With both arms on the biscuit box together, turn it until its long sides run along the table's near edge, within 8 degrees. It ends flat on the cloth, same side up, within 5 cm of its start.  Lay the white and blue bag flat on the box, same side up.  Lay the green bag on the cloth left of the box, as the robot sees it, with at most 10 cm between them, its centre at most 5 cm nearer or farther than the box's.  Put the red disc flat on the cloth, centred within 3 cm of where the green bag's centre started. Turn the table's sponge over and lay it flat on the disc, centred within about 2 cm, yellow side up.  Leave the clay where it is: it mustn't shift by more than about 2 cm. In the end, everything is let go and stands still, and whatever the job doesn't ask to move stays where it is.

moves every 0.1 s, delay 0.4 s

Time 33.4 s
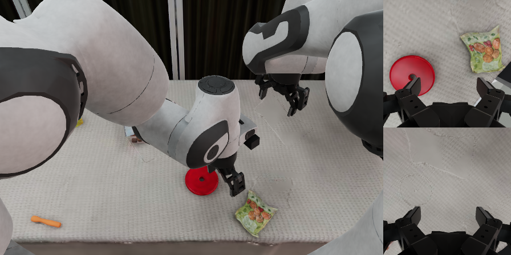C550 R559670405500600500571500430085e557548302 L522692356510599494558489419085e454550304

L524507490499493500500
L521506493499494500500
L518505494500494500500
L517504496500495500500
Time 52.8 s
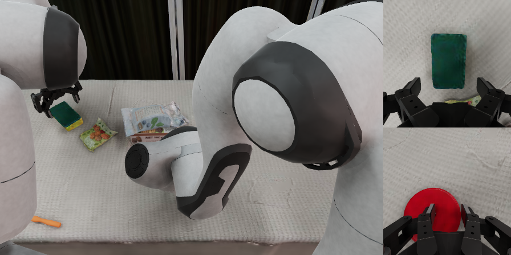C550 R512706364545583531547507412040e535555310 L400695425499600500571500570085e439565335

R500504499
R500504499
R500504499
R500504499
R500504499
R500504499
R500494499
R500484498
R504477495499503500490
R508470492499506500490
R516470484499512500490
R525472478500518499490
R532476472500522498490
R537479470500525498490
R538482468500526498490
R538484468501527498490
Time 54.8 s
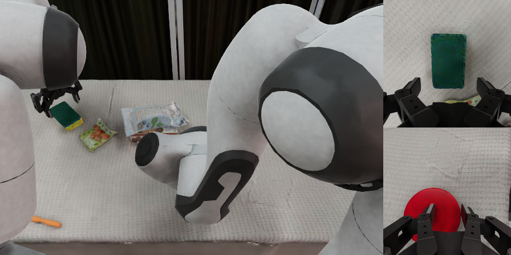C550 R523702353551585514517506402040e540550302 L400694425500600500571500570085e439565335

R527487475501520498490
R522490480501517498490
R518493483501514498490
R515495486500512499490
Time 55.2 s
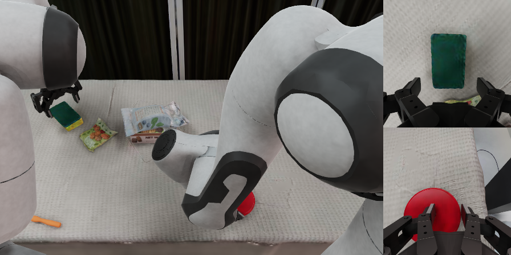C550 R534702344554584500490506401040e543548299 L400694425500600500571500570085e438565335

R510498491500508499490
R505500495500505500490
R501502498500504500490
R499505499
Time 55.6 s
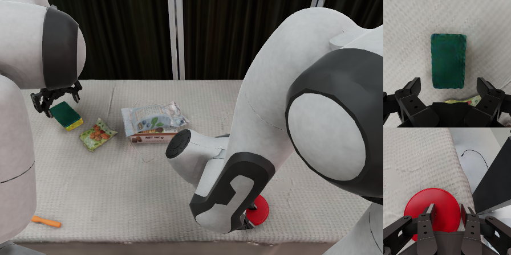C550 R540702338554584492475507403040e545547298 L400694425500600500571500570085e438565335

R499507500
R499508501
R499506503
R499503505
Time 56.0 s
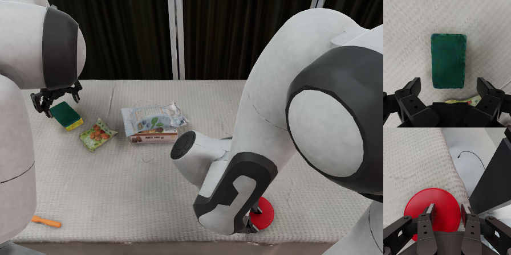C550 R542703336554583489471507405040e545548298 L400694425500600500571500570085e438565335

R499500507
R499499508
R499498508
R499498506
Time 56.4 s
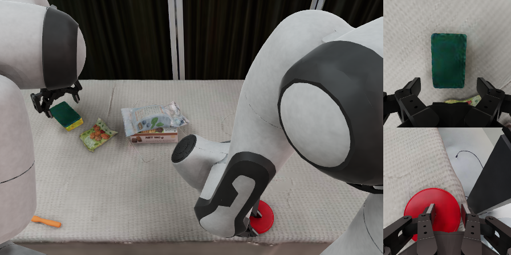C550 R542706334554583488469506405040e544548300 L400694425500600500571500570085e438565335

R500499503
hold
hold
hold
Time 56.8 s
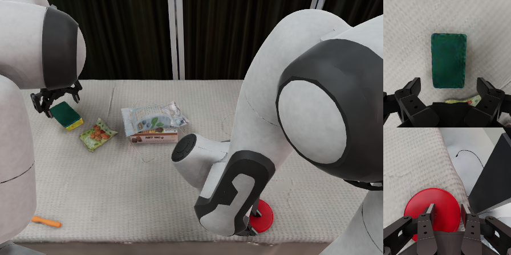C550 R542706336553584488469506405040e544549301 L400694425500600500571500570085e438565335

hold
R499499499500499500514 L500511500
R500499500500499500506 L500522500
R500499500500500500506 L499528501
L498532503
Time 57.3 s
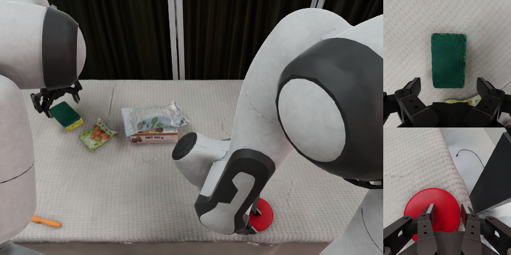C550 R542706336553584488469507405040e544549301 L400694425500600500571500570085e438565335

R501494500 L497532505
R500489500 L497530507
R500483500 L497528508
R501478499 L497527509
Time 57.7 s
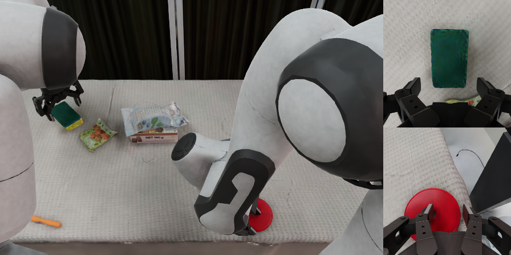C550 R542706336553584488469507405046e544549301 L401698423500600499572501570085e438566336

R501472498 L497521509
R502468496 L496515510
R502462497 L496510511502502499460
R502458498 L496507512502502499460
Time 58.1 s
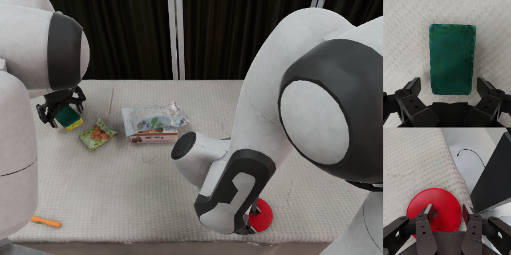C550 R542705337553584489469507405046e545548300 L401705423499600498571502571085e438569339

R501456502 L496505512502501499460
R499456506 L497504511502501499460
R496465507498497508500 L497503509501501500460
R493473507498494515500 L498501507501501500460
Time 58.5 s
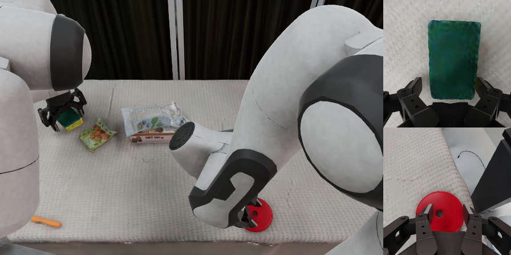C550 R542697339554583489468508405046e547546293 L401707422499600498571502571077e438570341

R493481507497493521500 L498487506501501500460
R493486508498492526500 L498473505501501500460
R493490507498492527500 L498459504500501500460
R493492507499493526500 L499449501
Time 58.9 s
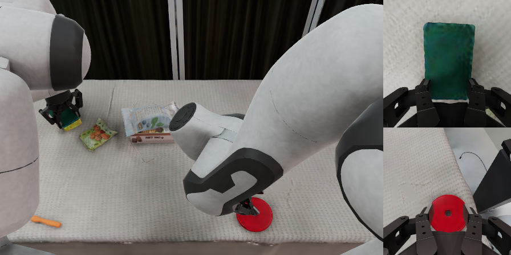C550 R541687343552585491470508405046e551544283 L401707423500600499571500570048e438570341

R492494506500493523500 L500446498
R491495507500493523500 L505446494
R489495507500492524500 L510448490498500499490
R488495506500493522500 L512457487
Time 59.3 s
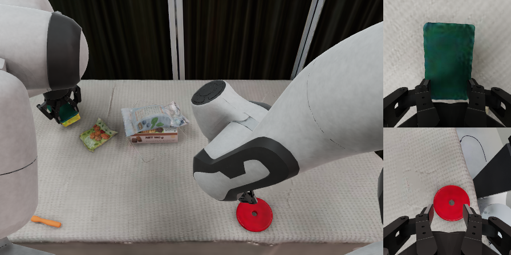C550 R539683347535593491475500403046e556543275 L400701426500600501571499570048e438568338

R487495507500493523500 L522468479498499492490
R485494509501492524500 L530477471498499486490
R485495507501493521500 L529485471498499485490
R486494508501493521500 L535489470499500482490
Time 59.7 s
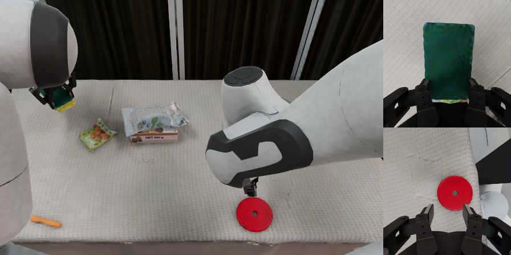C550 R539682351516598491481494402046e560543272 L401686427501600502572498569047e437562331

R485494510501493521500 L540491469499501480490
R485493511501493521500 L540492470499501480490
R485493513502493521500 L542492469500501480490
R485494514501493521500 L543491468500501479490
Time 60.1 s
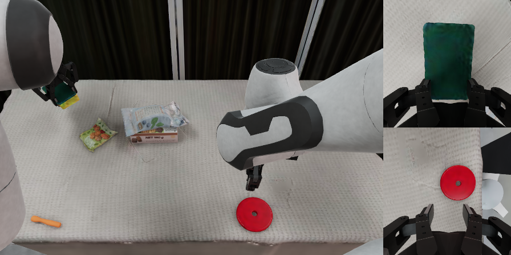C550 R537681354498600490487490401046e563543272 L408679422511599500571492570047e435557324

R486495513501493520500 L541491469500501480490
R486496512500493521500 L542490469500501479490
R486496511499492521500 L542489469500501478490
R486496510499492520500 L540490470501500479490
